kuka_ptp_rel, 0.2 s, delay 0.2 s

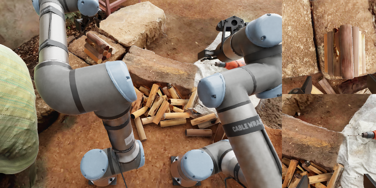R joints -71 -53 -112 -77 80 16, 377 -273 440, 50 -1 -87, 0 -100 1, 88. L joints -74 -105 -73 -83 97 -30, 648 288 359, 12 15 -98, 72 -69 -2, 88. Camera -96 20 964, 50 0 -86, 0 -100 0

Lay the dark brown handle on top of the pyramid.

L: GRIP(87.4)
